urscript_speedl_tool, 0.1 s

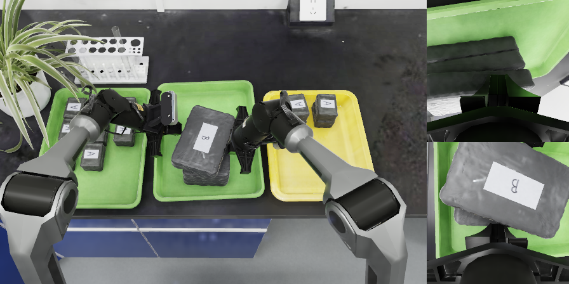R 44 808 420, -31 94 15, -3 -16 99, 0. L -100 788 465, 59 78 22, -4 -25 97, 0. Camera 896, -1 88 48, 100 1 0

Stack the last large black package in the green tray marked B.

speedl(in_tool([0.000, 0.000, 0.000, 0.02, 0.01, -0.03]), a=5) # right
rq_move(255) # right
speedl(in_tool([-0.007, -0.001, -0.004, -0.02, 0.03, 0.00]), a=5) # left
rq_move(255) # left
